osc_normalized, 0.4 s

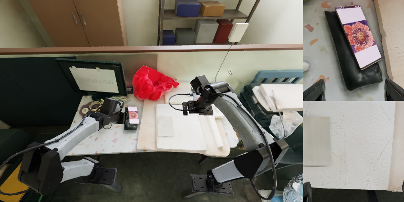R 286 -199 251, 26 5 -96, 9 -100 -3, 98. L 307 211 138, 57 -20 -80, -14 -98 14, 64. Camera -122 6 814, 65 3 -76, 6 -100 1

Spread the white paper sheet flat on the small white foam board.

[0.103, 0.645, -0.278, 0.008, 0.213, 0.018, -1.00, -0.073, 0.533, 0.092, 0.008, -0.280, -0.108, -0.65]
